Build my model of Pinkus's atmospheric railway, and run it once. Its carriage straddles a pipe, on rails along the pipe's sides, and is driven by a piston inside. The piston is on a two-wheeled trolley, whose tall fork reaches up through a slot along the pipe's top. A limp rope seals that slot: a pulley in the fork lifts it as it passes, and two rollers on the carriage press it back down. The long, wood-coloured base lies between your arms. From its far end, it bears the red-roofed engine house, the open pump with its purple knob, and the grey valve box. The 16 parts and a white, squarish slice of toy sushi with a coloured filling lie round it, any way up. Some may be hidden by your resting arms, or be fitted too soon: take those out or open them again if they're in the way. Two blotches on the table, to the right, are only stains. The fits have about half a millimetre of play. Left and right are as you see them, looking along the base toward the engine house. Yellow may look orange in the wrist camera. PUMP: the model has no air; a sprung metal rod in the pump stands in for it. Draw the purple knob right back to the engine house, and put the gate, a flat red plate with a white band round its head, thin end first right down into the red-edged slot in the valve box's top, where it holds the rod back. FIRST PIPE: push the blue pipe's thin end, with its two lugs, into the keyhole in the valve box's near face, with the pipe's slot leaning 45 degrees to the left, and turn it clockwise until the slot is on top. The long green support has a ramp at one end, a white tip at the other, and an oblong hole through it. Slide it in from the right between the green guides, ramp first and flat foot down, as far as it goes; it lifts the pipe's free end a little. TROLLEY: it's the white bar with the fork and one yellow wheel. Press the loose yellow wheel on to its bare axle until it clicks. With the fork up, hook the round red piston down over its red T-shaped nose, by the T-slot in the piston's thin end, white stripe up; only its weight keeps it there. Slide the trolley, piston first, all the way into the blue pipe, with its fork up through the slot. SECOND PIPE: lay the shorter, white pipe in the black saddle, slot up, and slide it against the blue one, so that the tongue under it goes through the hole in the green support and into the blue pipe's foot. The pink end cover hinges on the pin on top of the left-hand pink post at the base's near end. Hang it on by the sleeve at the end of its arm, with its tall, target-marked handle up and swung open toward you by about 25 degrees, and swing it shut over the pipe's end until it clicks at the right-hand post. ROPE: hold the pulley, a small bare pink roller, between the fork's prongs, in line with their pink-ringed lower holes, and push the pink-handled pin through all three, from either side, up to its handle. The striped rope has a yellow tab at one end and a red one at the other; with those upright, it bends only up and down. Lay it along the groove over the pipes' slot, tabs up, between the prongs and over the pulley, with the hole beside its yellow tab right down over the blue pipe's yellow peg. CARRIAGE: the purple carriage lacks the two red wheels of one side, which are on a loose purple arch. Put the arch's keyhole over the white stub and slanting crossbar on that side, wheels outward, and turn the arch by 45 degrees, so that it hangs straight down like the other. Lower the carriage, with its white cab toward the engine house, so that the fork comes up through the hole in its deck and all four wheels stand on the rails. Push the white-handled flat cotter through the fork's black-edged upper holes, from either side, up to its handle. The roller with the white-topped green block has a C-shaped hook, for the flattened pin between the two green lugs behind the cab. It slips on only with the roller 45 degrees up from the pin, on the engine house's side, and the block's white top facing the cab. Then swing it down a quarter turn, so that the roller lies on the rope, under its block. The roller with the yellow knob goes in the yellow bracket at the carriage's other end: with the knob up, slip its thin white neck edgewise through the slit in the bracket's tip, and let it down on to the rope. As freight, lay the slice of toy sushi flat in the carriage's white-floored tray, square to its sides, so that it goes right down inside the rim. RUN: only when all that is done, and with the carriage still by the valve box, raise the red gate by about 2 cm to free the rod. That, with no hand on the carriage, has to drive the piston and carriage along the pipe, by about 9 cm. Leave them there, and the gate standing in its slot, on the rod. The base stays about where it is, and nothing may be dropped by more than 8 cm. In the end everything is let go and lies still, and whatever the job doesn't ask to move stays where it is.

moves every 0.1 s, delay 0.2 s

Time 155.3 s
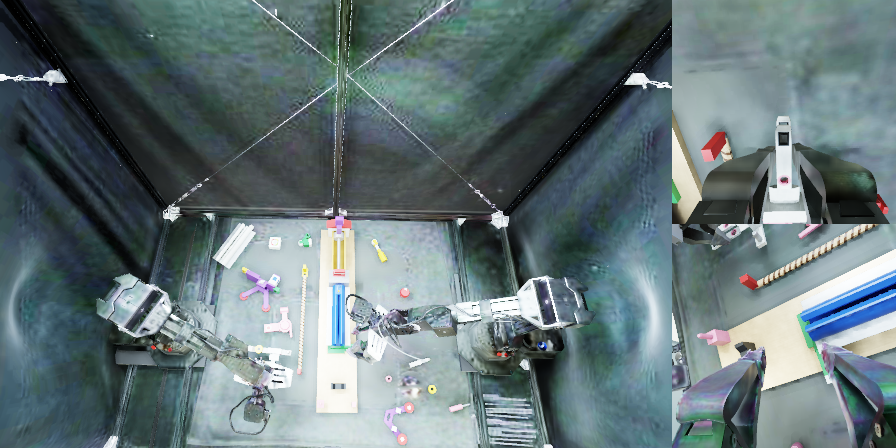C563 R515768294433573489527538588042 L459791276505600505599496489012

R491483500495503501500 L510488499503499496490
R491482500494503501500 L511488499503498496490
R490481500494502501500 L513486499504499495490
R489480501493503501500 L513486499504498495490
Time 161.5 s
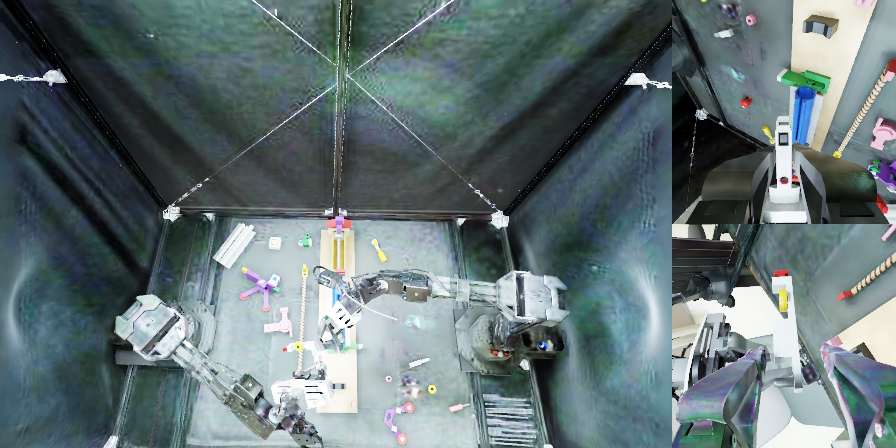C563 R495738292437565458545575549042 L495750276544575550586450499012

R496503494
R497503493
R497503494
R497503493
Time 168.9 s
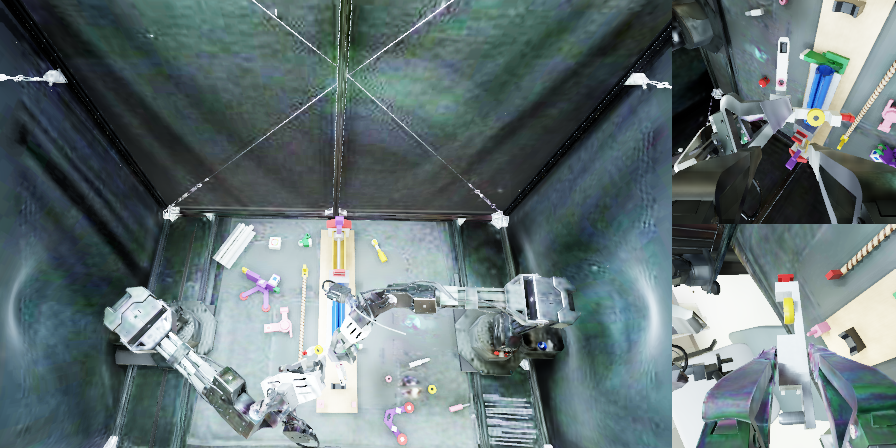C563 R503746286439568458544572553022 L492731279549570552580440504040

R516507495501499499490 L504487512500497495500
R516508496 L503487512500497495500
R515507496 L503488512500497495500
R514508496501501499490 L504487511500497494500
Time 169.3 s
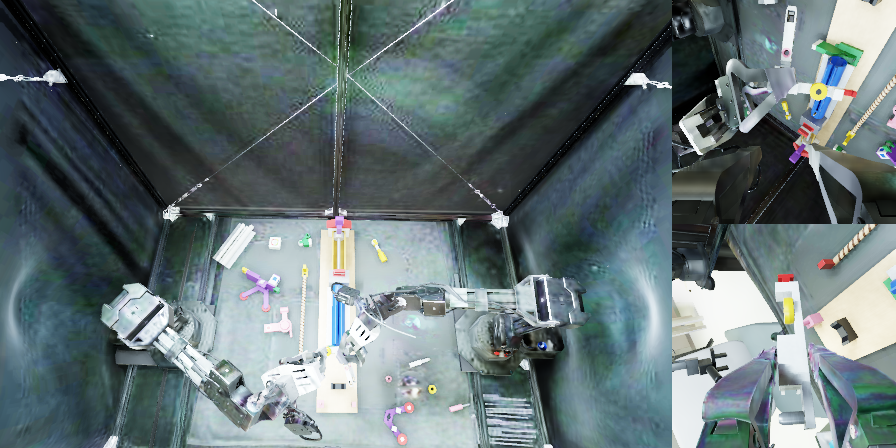C563 R508747285439568459544572554022 L493726283552567553577436506040

R514508495 L504486511500497494500
R515509495501502499490 L504486510500498494500
R516510496500503499490 L505486510500498494500
R515510496500503499490 L505486511501497494500
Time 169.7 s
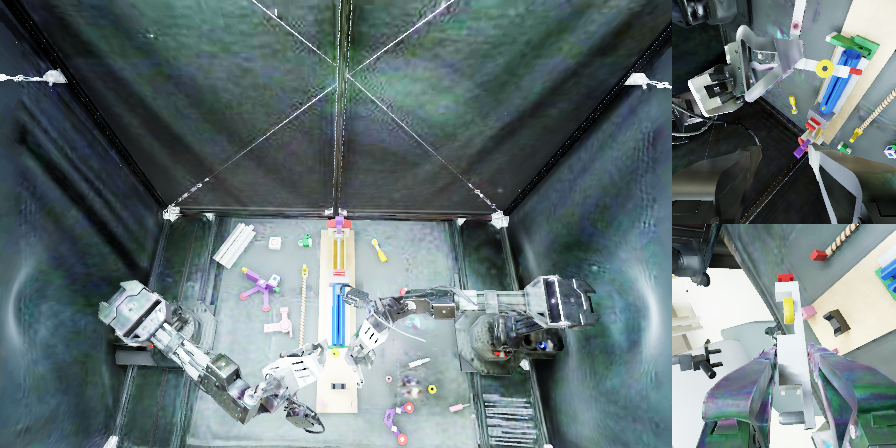C563 R514748284439569461544571555022 L494722287554564554573432508040

R515510497501503499490 L505486511501497494500
R515510497501503499490 L504486510501497494500
R514510497 L504487509501498494500
R511509498500503499490 L505487507501498494500
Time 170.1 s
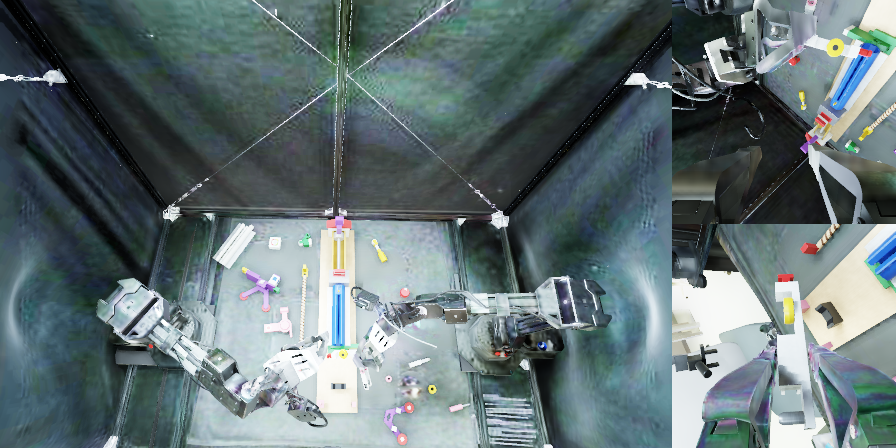C563 R519750284437569464546571554022 L495717290557560556568427509040

R508509499500505500490 L506485506501498493500
R507509500500506501490 L507484505502498493500
R507508499500506501490 L507483505502498493500
R507509500500506501490 L507484504502499493500
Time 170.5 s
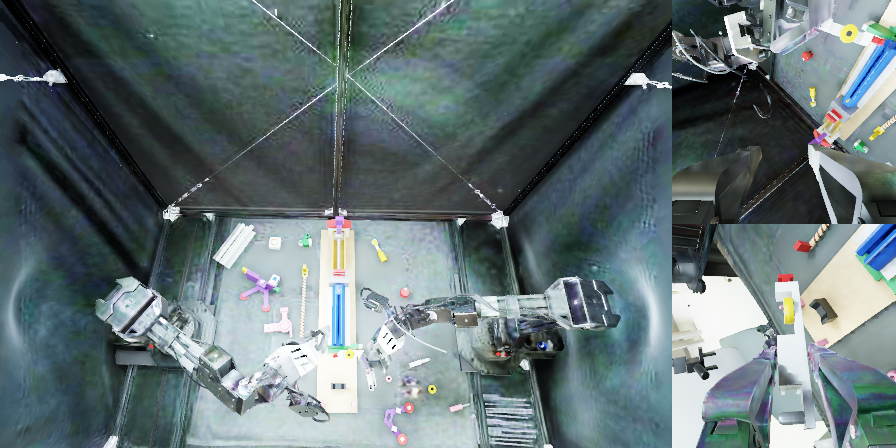C563 R523751283434568467547571553022 L496711292560556558563423510040

R506509500500506501490 L507485505502498493500
R505509500500505500490 L507487504502498494500
R503507499499504501490 L508489499502499494500
R501506500499505501490 L510491495503500493500
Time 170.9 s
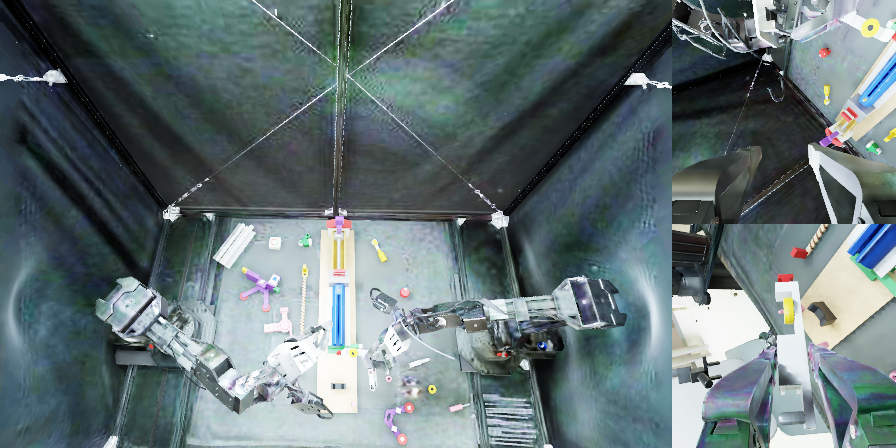C563 R525751284430565472548573549022 L497705293563550559556418509040

R500506501499505501490 L512493490503501493500
R499506500499505502490 L513493486503501494500
R499506501499505502490 L513494483504502494500
R499505500499505502490 L513494483504502494500
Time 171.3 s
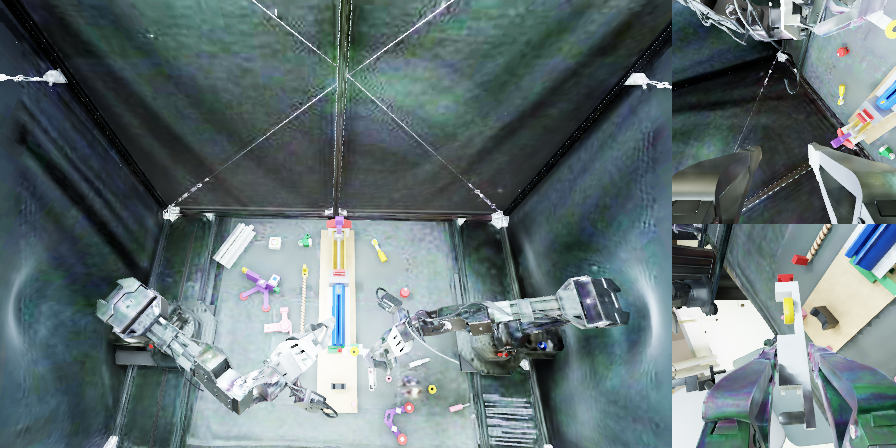C563 R526751284426562476548575545022 L499700293567543561549413508040

R499506500499504501490 L511496485503502495500
R498505500500504501490 L510499484503502496500
R498505501499504501490 L510502481503502497500
R497504500500503502490 L510503479503502497500
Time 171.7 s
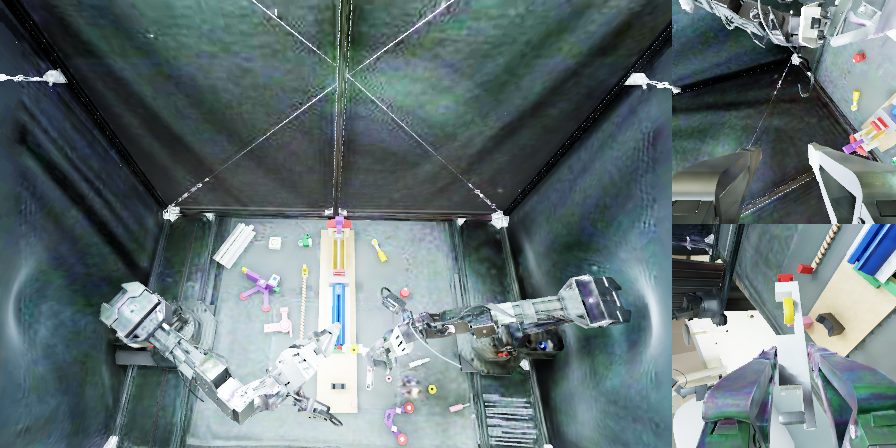C563 R526750285421558479547578540022 L502697290570537561543410505040

R497505501499503502490 L510504478503502497500
R497504500499504502490 L510504478503502497500
R497504501499504501490 L510504478503502497500
R497504499499503501490 L510504478503502496500
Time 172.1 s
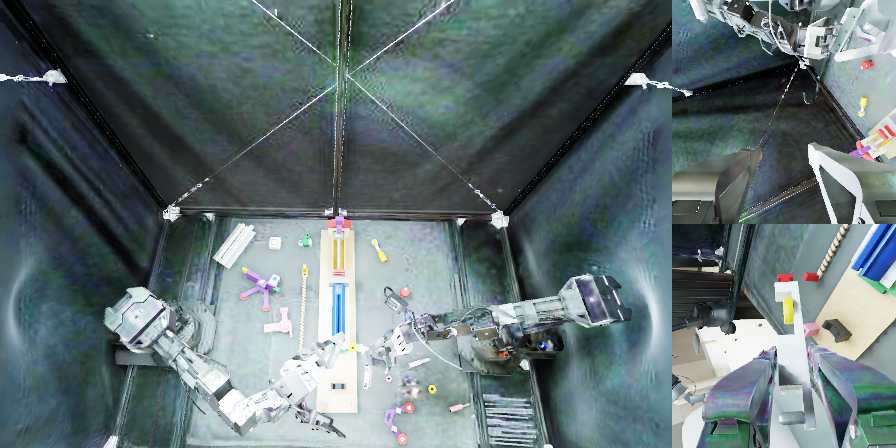C563 R525749285418554482546581537022 L504696285572532561540408502040

R497505500500503501490 L509505480503502497500
R497504499499503502490 L508505479503502497500
R497504500499503502490 L507507479503502497500
R496503499499503502490 L506508478503502498500
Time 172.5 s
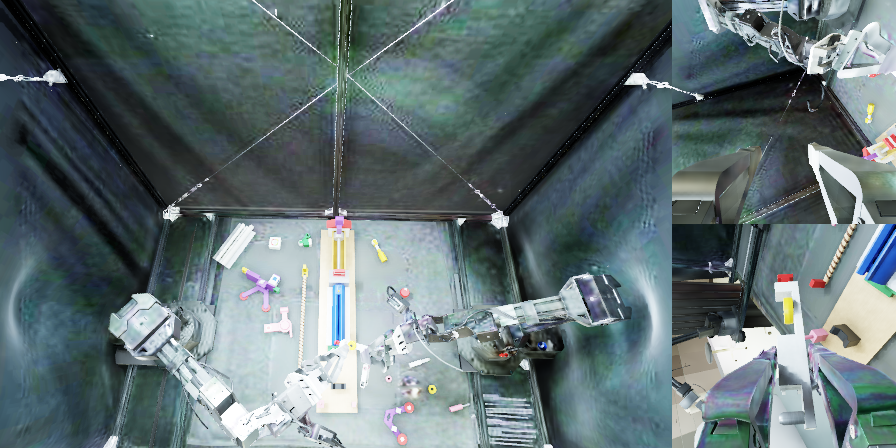C563 R524748286415551485544583533022 L507696279575528560536407499040

R495503499499503502490 L507509478502502498500
R495503499499503502490 L507509478502502498500
R496503499499503502490 L506509478502502498500
R496505500499504501490 L505508478502502497500
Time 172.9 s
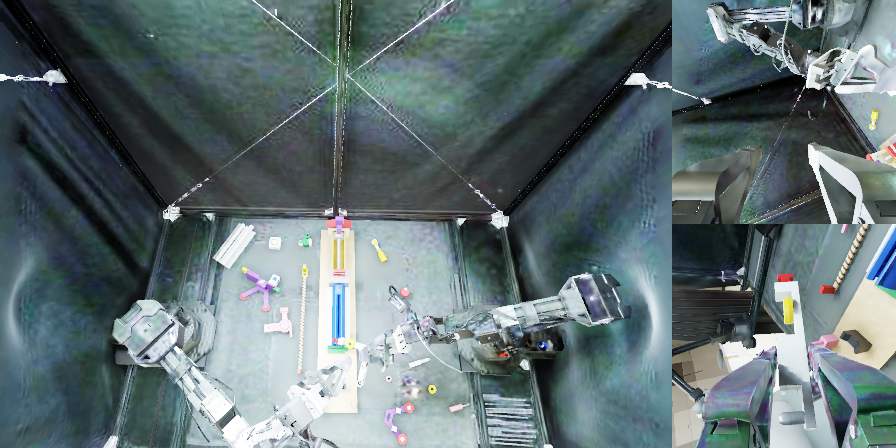C563 R523746286412546487541586529022 L508697274576525560534406496040

R496506499499503501490 L505508479502502497500
R496505499498503501490 L504509479502502498500
R496505498498503501490 L504511479502502498500
R495505499498503501490 L503511479502501498500
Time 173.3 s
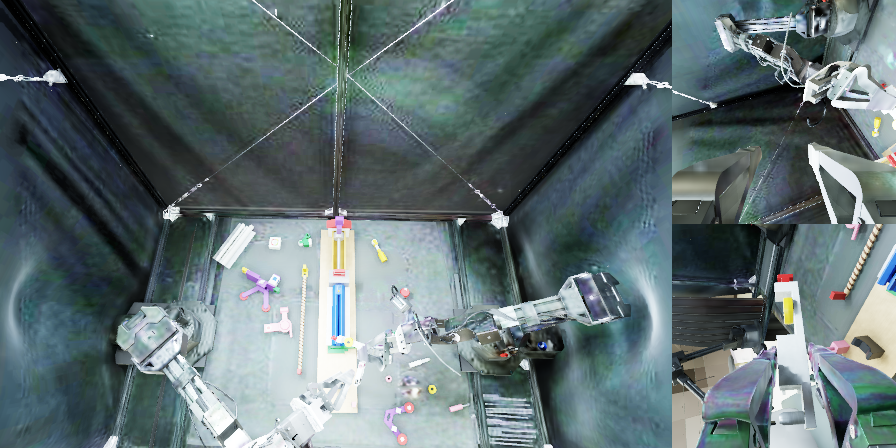C563 R522744287409541490537589526022 L510699268578522559531405494040

R495505499499503502490 L503511479502501498500
R495505499499502502490 L503511479502501498500
R495505498498502502490 L503511479502502498500
R495505498499502502490 L503512479502502498500
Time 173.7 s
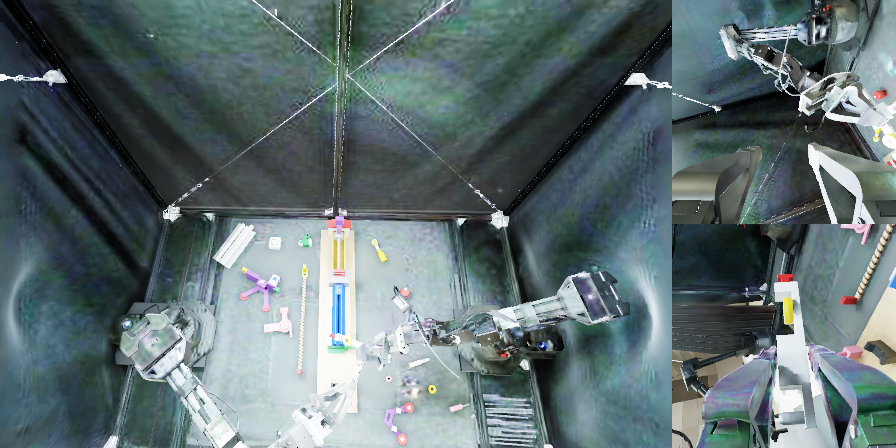C563 R521742287407536492534592522022 L510701263579519558529405493040

R496505499500502502490 L502511480502502498500
R496505498499501501490 L501511481502501498500
R495505499498501502490 L500512481501501497500
R495505498499501502490 L500514482
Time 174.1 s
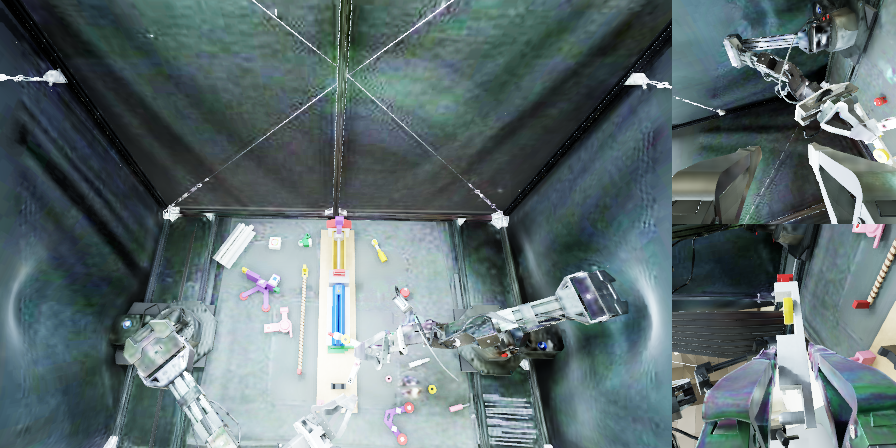C563 R520741287405531495529594519022 L511704257580517557527404491040

R495505498499501502490 L500514482502500498500
R495504497499501502490 L500514481502500498500
R495505497499502502490 L499513481502501497500
R495505497499502502490 L499514481501501497500
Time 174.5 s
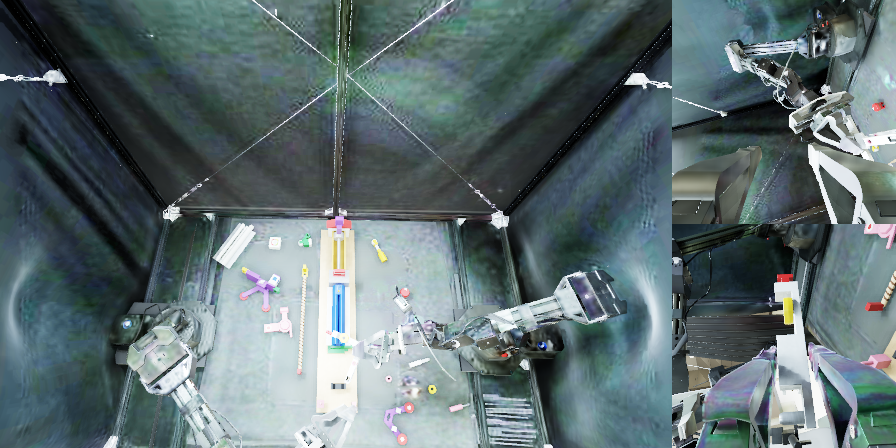C563 R518739287403526496525596515022 L511707253581515557525404490040

R496505497499501502490 L499513483
R496505497498501502490 L499515485501500498500
R496505497498501502490 L498516488501498497500
R495504496498500502490 L497518489501498496500
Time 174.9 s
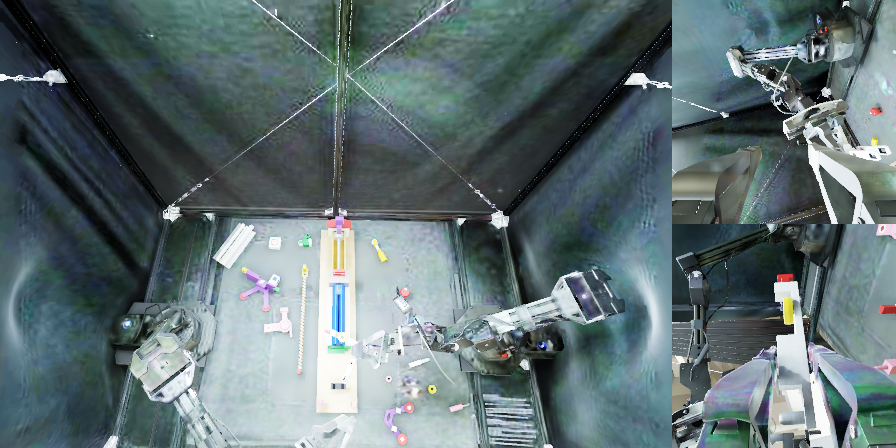C563 R517737287402520498520597512022 L511711248581513557523403490040

R495504497499500502490 L496519489501498496500
R495504497499501503490 L496519489501498497500
R496504496499501503490 L496521490501497498500
R496504495498500503490 L496521489501497498500
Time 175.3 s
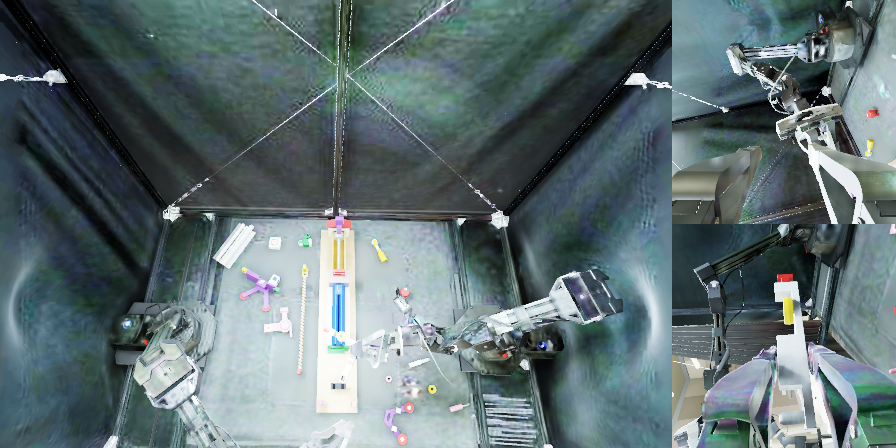C563 R516735287401515499515599508022 L510715246580510560519402491040

R496506496 L497517491501498497500
R496504496499500502490 L496514496500497496500
R495504496498501504490 L496514502500495496500
R495502495498501505490 L495516505500494496500
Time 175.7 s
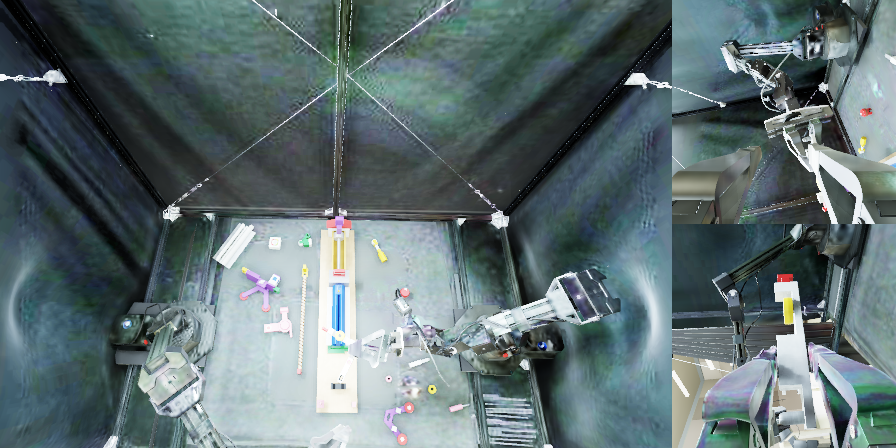C563 R515733287400510500510599505022 L510721244577508563517402492040

R496502495498500505490 L495518507501494496500
R496503495498500504490 L495518509501493496500
R496503495498500504490 L496516508501494497500
R496506495 L497513511501494497500
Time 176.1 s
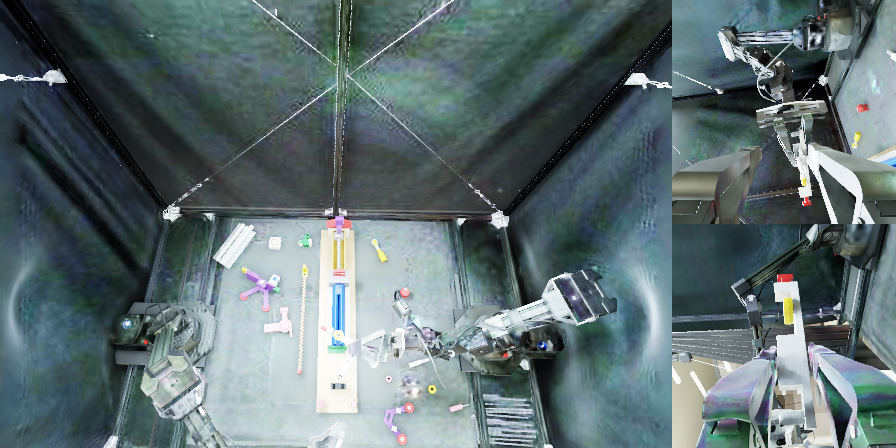C563 R514731287400502502502600501022 L508725246573506568512401495040

R498508496 L498511515501493497500
R498509496 L498511518501493497500
R498510496501499497490 L498511518501493497500
R498509496501499498490 L497510517501493497500
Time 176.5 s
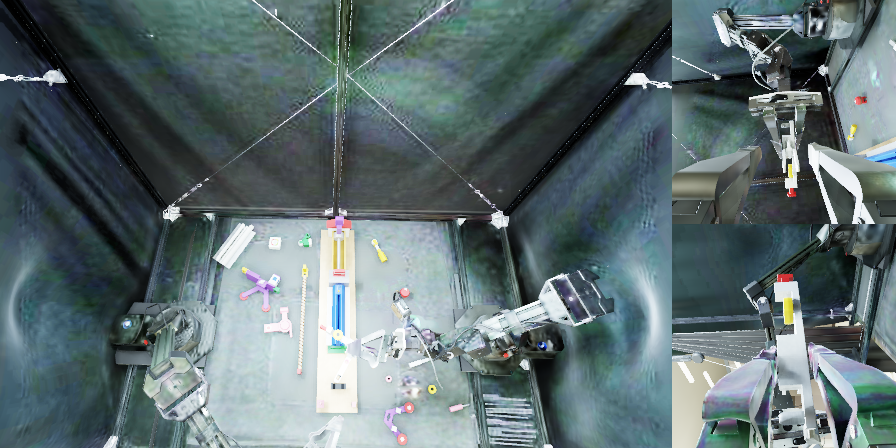C563 R514730286400497503497600499022 L506728249569504573509400497040

R498508497 L497508515501493497500
R499504498 L498508512501495498500
R500502499 L498507511501496499500
L498507510502496499500
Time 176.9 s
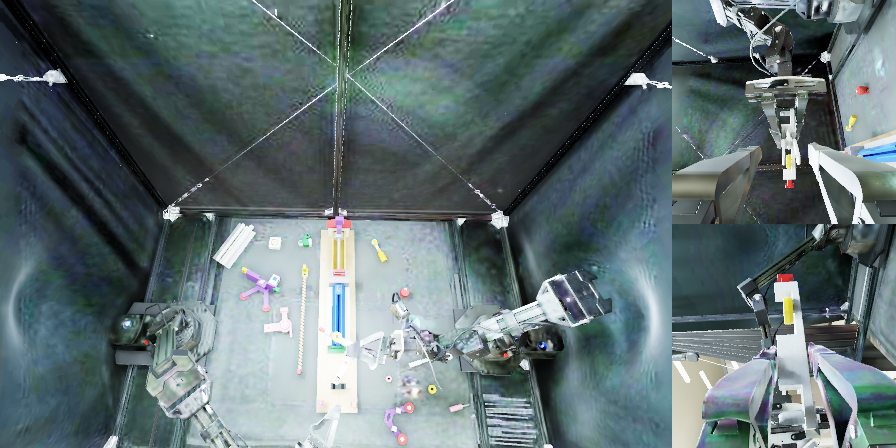C563 R514732286400499502499600499022 L505729254563503578505400499040

L498506511501496498500
L498505511501496498500
L498504511501496499500
L498503509501497499500
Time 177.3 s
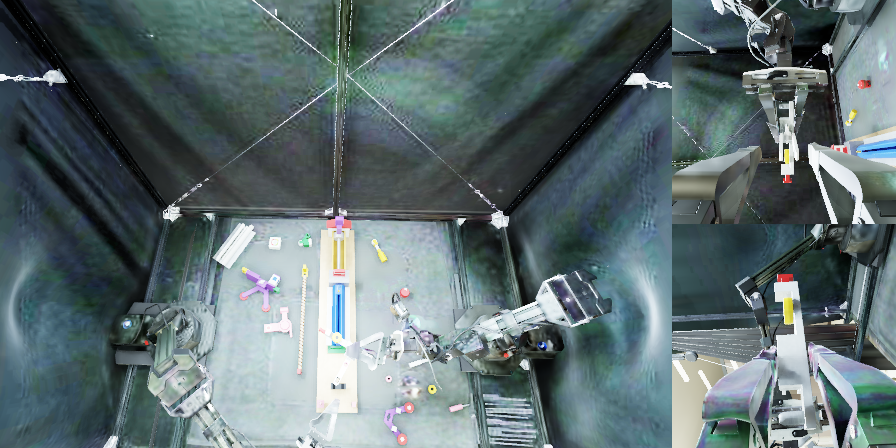C563 R514732285400499502499600500022 L505730257560502580504400500040

L498503508501497498500
L498503508501497498500
L498502509501497498500
L498502509501497499500
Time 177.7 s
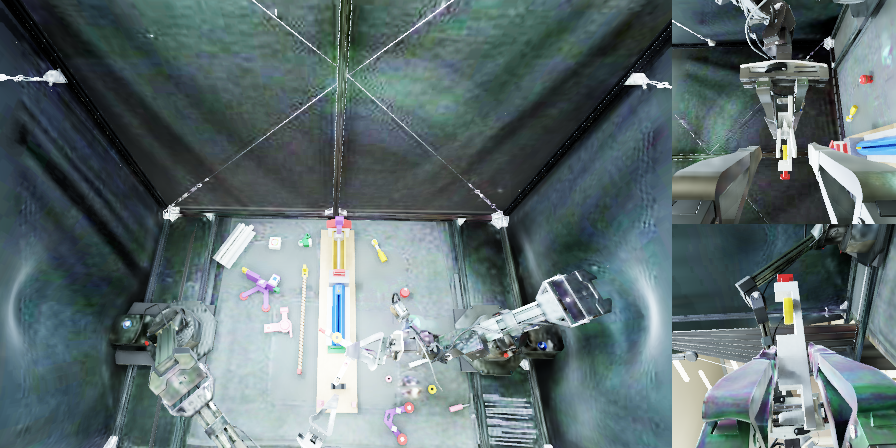C563 R514732285400499502499600500022 L504731259557501582502400500040

L498502508501497499500
L498501508501497499500
L498501508500497498500
L498503508
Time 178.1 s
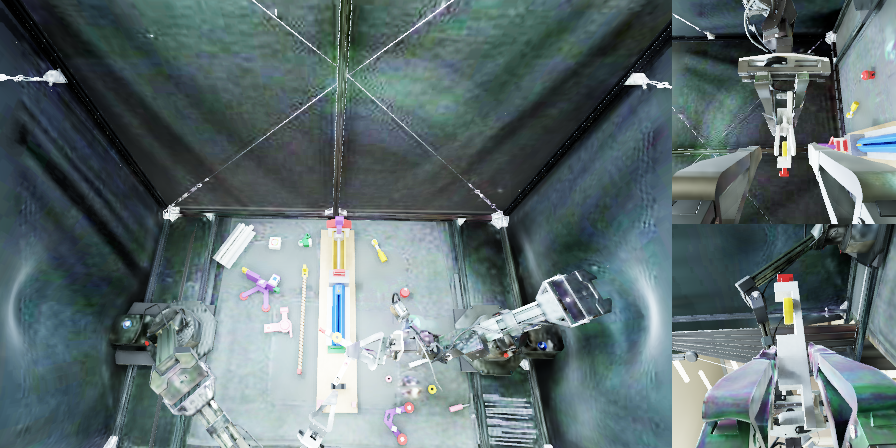C563 R514732285400499502499600499022 L504731261555501584501400500040

L497502508501498499500
L497501509501497499500
L498499508500497498500
L498498506
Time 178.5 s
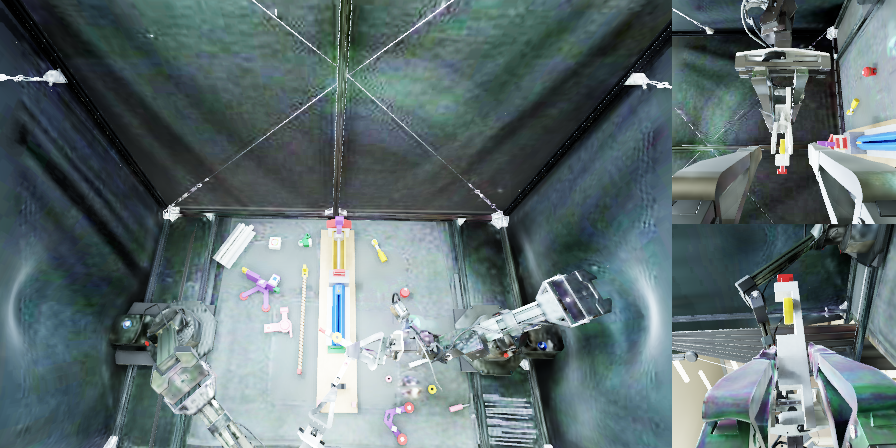C563 R514732285400499502499600499022 L504732263553500585501400500040

L499499504
L499499503
L499499503
L499499503
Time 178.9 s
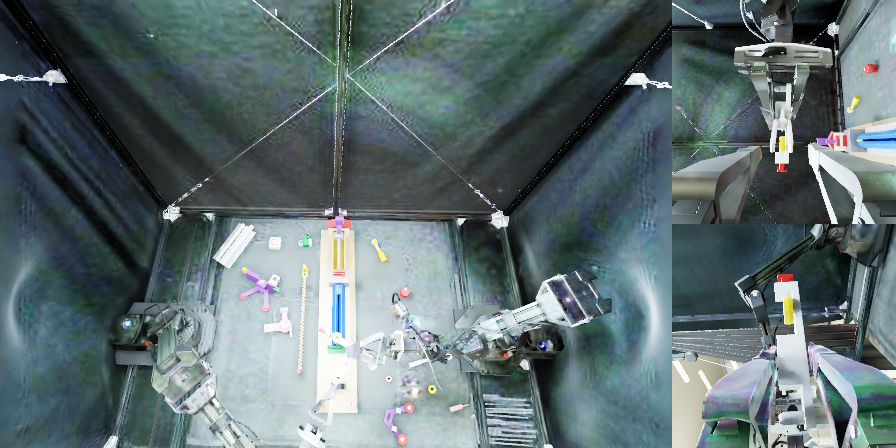C563 R514732285400499502499600499022 L503732264552500586500400500040

L499499503
L500499502
L499498501
hold
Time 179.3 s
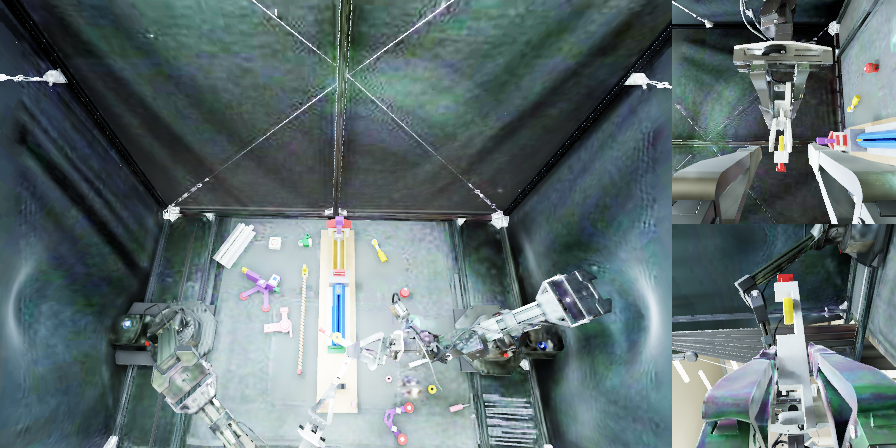C563 R514732285400499502499600499022 L503732265551500586499400500040

hold
hold
hold
hold
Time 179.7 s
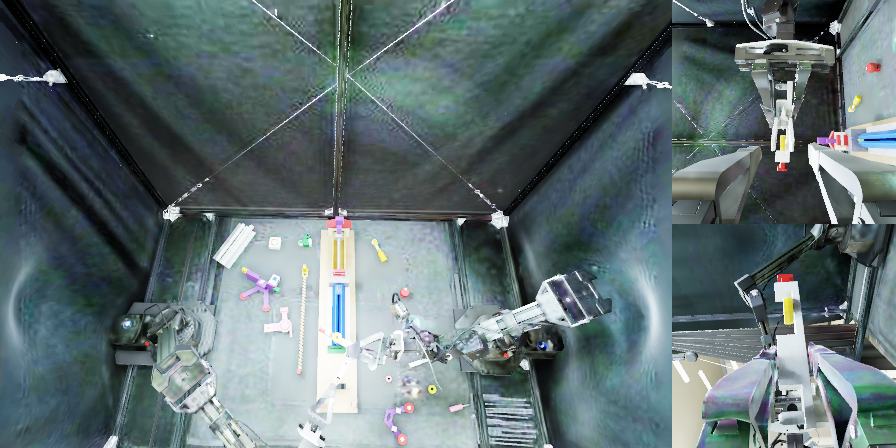C563 R514732285400499502499600499022 L503732265551500586499400500040

L505499506
L510499513500500501500
L512499516500499502500
L509499512
L506500509
L506499507
L506498507
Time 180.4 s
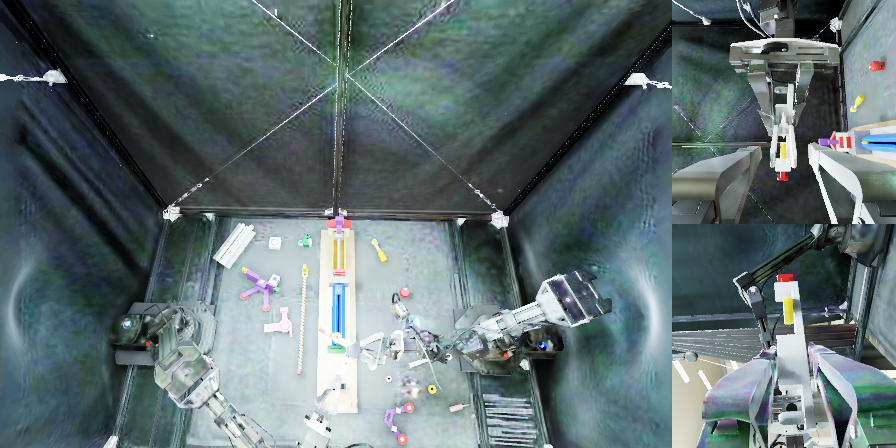C563 R514732285400499502499600499022 L506732270550500587500400500040

L506499508
L505501508
L504500508
L505500507
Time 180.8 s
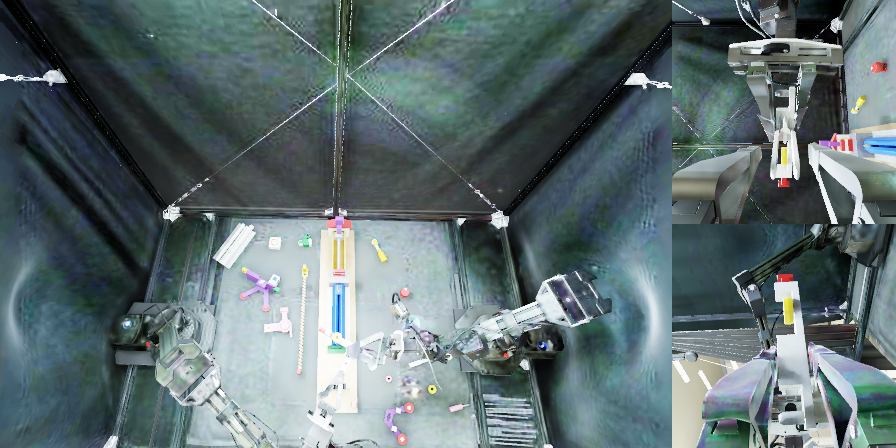C563 R514732285400499502499600499022 L508731272550500586500400500040

L503500505
L502500502
hold
hold
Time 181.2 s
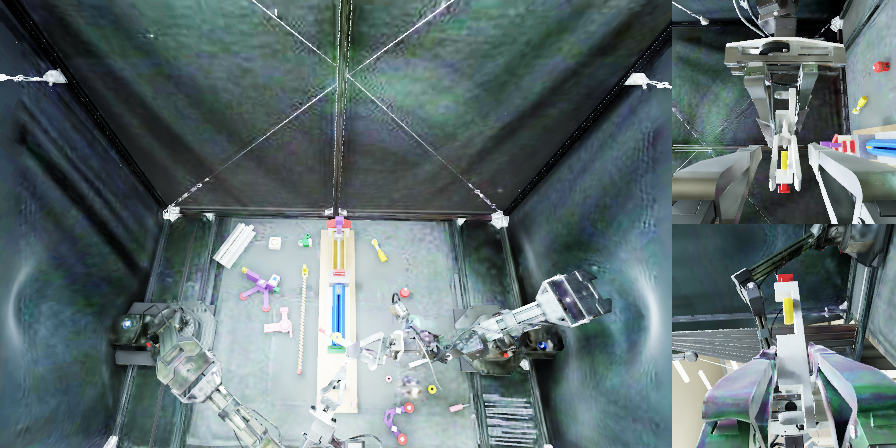C563 R514732285400499502499600499022 L509731274550500586500400500040

hold
L501500500499500500460
L501501500499500500460
L500500501500500500474
L501500501500500500480
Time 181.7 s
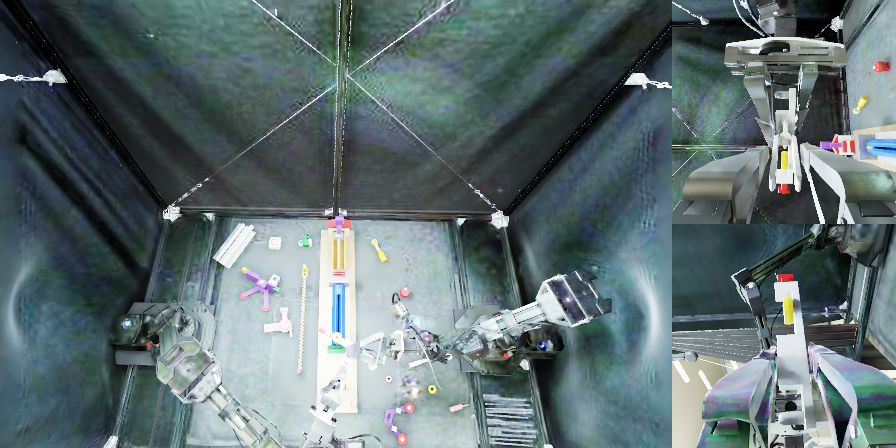C563 R514732285400499502499600499022 L509732274550500586501400500024

L501499500500500500480
L500500501500500500480
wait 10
R500500499501499500520
R500500500501500500520
R500500500500500500517
hold
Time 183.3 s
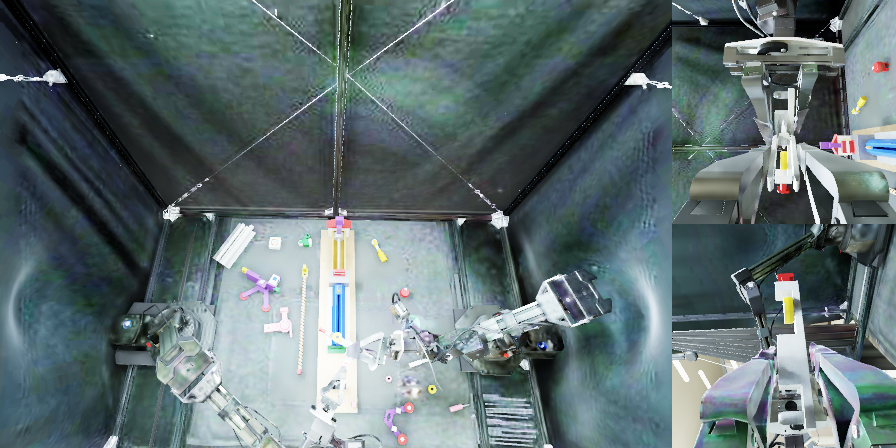C563 R514732285400499502499600500031 L509732274551501586501400500021

L499500497
L499500497
L499500497
L499499498
L499500497
R504500501
R508500500
R511498500 L500500498
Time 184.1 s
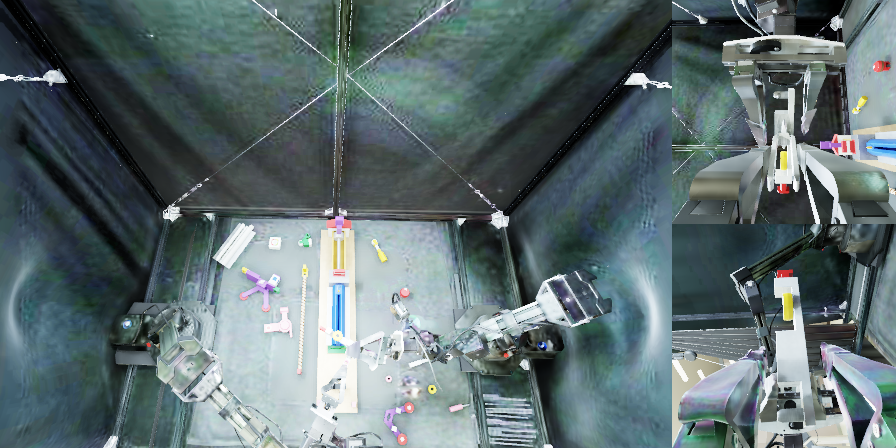C563 R514732285400499502499600500040 L509732275550501587501400500021

R511498500
R508499500
R507499499
R508498500
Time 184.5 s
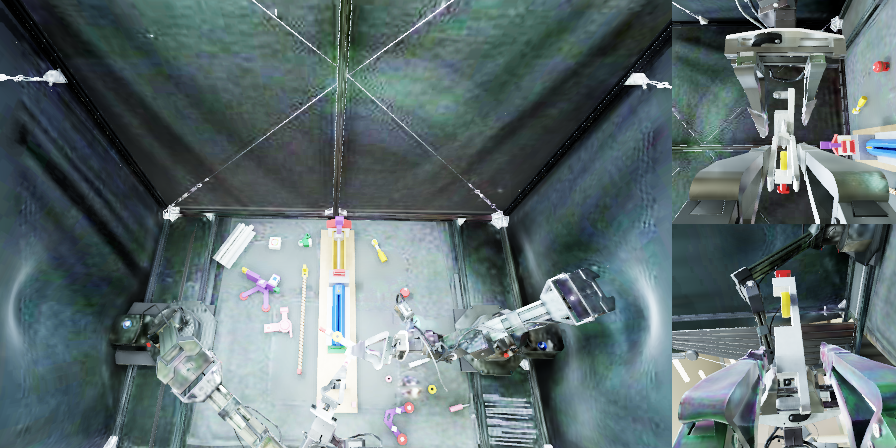C563 R517732285400499502499600499040 L509732274550501586501400500021

R508499500
R508499500
R507500500
R506499499
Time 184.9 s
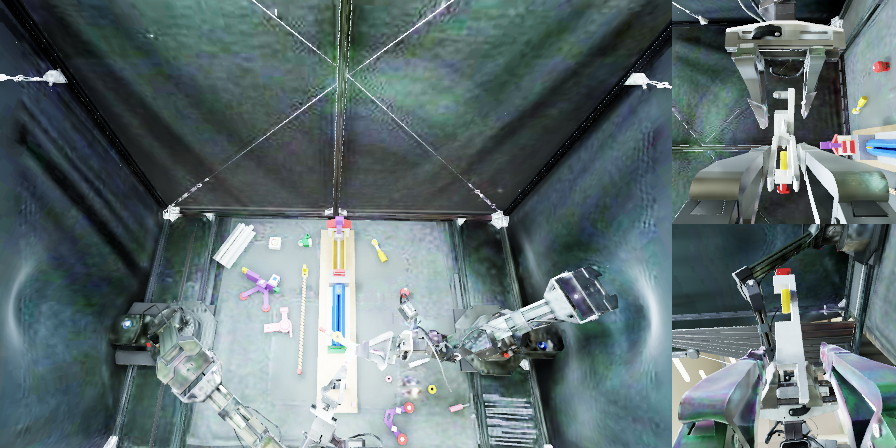C563 R519732285400499502499600499040 L509732274550501586501400500021

R506499499
R506500500
R506499500
R506500500
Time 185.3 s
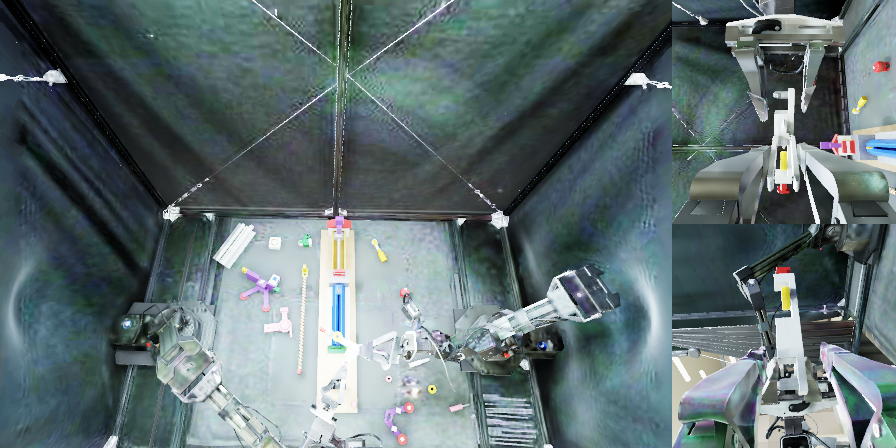C563 R521732285400499502499600499040 L509732274550501586501400500021

R506500500
R506499499
R506500499
R506500500
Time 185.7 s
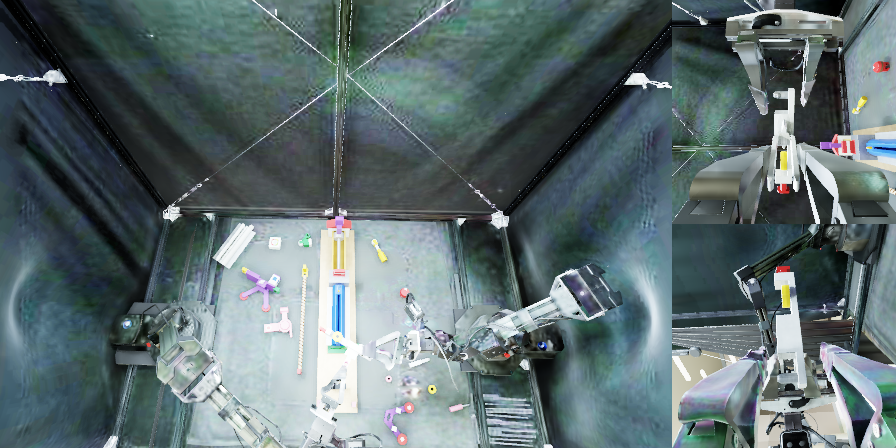C563 R523732285400499502499600499040 L509732274550501586501400500021

R504500500
R502500500
hold
hold
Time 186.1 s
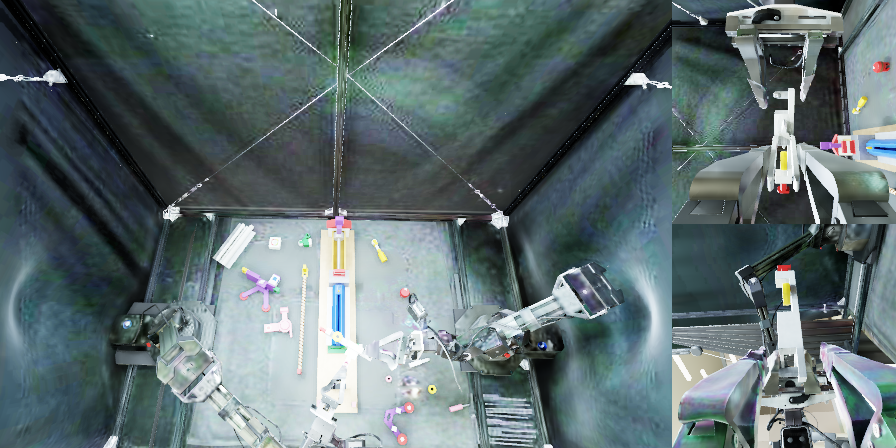C563 R525732285400499502499600499040 L509731274550501586501400500021

hold
hold
hold
hold
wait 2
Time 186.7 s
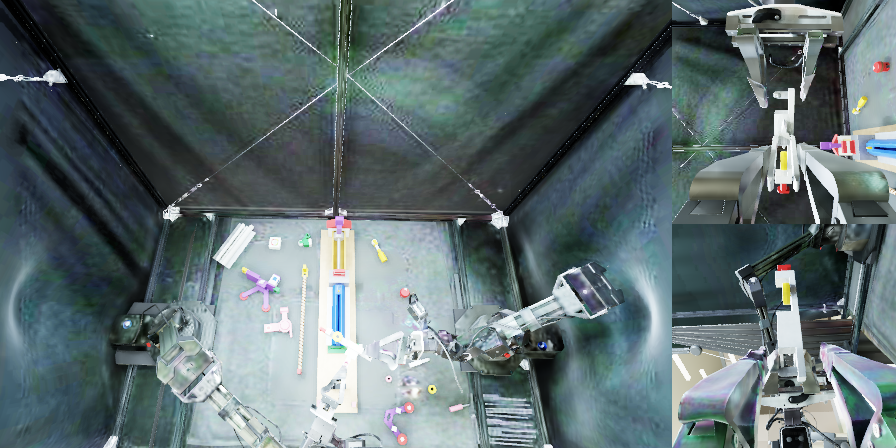C563 R525732285400499502499600500040 L509731274550501586501400500021

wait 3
R502500494501497498500
R504501488501494497500
R505501484501492497500
R505502483501491497500
R505502484500492496500
R506505484501492495500
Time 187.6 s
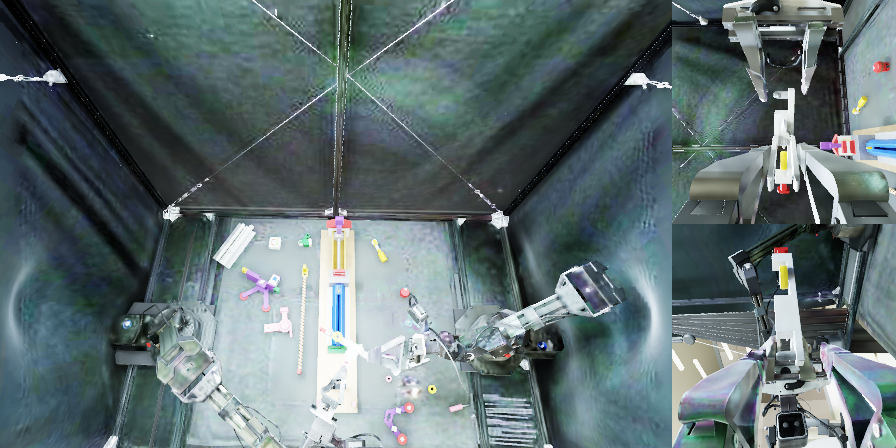C563 R526732281400502495502600501040 L509731274550501586501400500021

R505506483502492495500
R504506484503492496500
R504507484503492496500
R504506486503493496500
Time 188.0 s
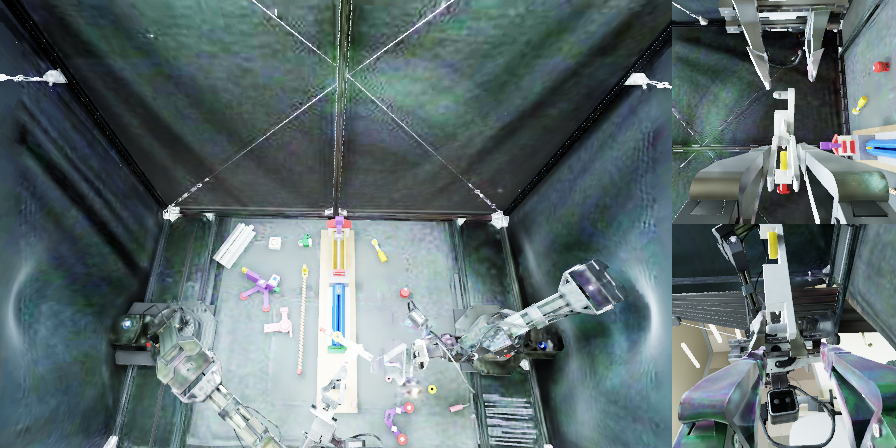C563 R528734276401508486507600504040 L509731274550501586501400500021

R504507487503494495500
R504509487504494495500
R503510487504494495500
R503510487504494495500
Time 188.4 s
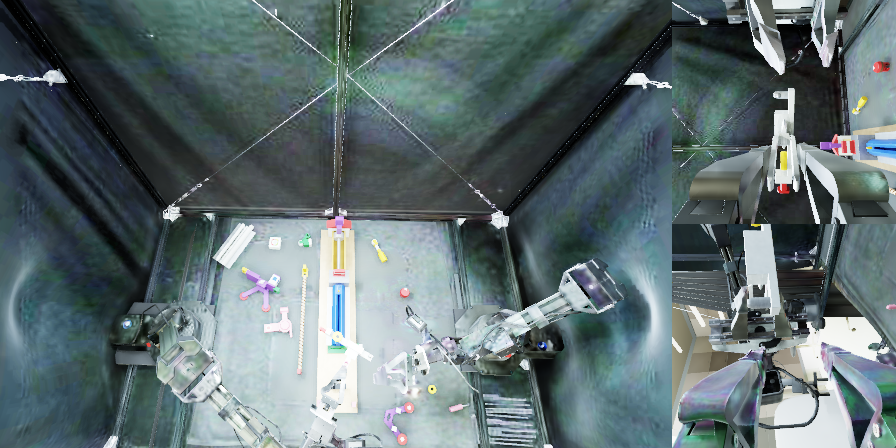C563 R530737271403514478512599509040 L509731274550501586501400500021

R502508488504494496500
R502509488504494496500
R502510489504495495500
R502511489504495495500
